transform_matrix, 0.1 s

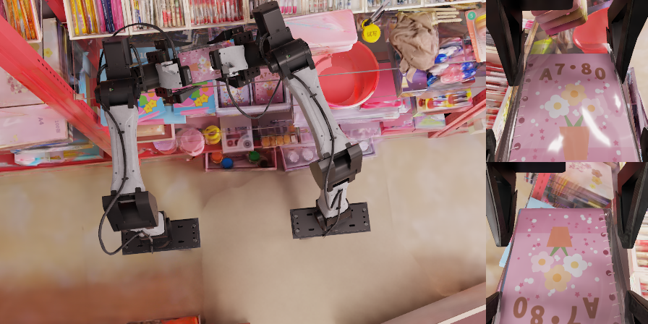R 369 32 308, 13 81 -57, 91 14 40, 81. L 364 93 303, 30 -86 -41, -91 -12 -40, 98. Camera -99 16 1636, 17 -2 -99, -9 -100 0
right matrix: -0.403 0.906 0.131 0.369 0.571 0.137 0.809 0.032 0.715 0.401 -0.572 0.308; gripper: 0.081
left matrix: -0.297 -0.908 0.295 0.364 -0.494 -0.119 -0.861 0.093 0.817 -0.402 -0.414 0.303; gripper: 0.098

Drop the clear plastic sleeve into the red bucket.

right gripper: 0.066
left matrix: -0.291 -0.902 0.319 0.363 -0.514 -0.134 -0.847 0.096 0.807 -0.410 -0.425 0.305
